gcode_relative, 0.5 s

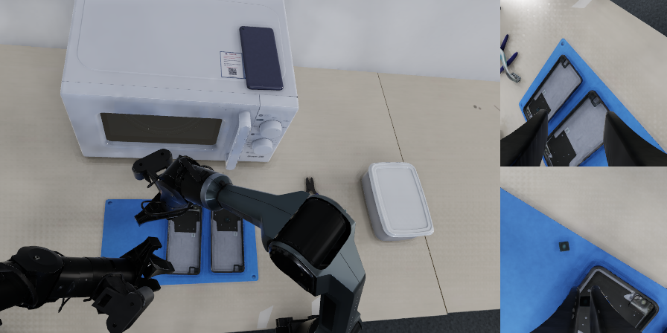R 281 -34 44, 11 5 -99, 50 -87 1, 7. L 122 -12 130, 8 -74 -67, -52 54 -66, 41. Camera -5 -10 867, 41 -22 -88, -8 -98 21

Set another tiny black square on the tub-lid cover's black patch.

T1 G91 G1 X-5.4 Y-17.1 Z1.7 A0.2 B-0.2 C4.8 S1.6
T2 G91 G1 X0.0 Y0.0 Z0.0 A0.0 B0.0 C0.0 S42.4
